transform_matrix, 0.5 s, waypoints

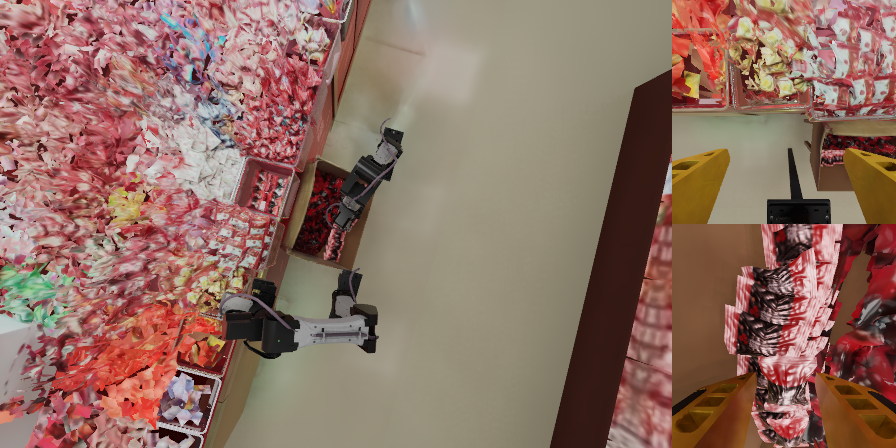R 78 -58 -168, -1 -1 -100, 100 -6 0, 48. L 281 341 306, 49 -1 -87, 0 -100 1, 94. Camera 95 114 1182, 2 -7 -100, -96 -29 0
right matrix: 0.055 0.998 -0.005 0.078 0.998 -0.055 -0.013 -0.058 -0.013 -0.005 -1.000 -0.168; gripper: 0.048
left matrix: 0.873 -0.004 0.488 0.281 0.004 -1.000 -0.014 0.341 0.488 0.014 -0.873 0.306; gripper: 0.094

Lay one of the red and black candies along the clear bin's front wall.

right matrix: 0.060 0.998 -0.002 0.080 0.998 -0.060 -0.014 -0.058 -0.014 -0.001 -1.000 -0.168; gripper: 0.041
left matrix: 0.872 -0.004 0.489 0.281 0.004 -1.000 -0.014 0.341 0.489 0.014 -0.872 0.306
